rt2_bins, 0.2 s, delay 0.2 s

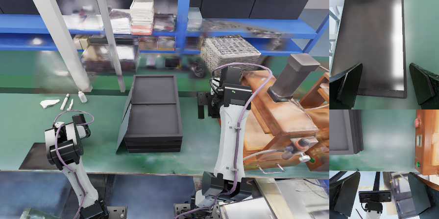R 292 -268 335, 56 -4 -83, -4 -100 2, 87. L 346 493 26, -6 91 -41, 99 -1 -17, 86. Camera -126 -49 865, 66 -3 -75, -4 -100 1

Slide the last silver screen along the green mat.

0 128 128 128 128 128 128 0 113 127 129 129 129 110 1
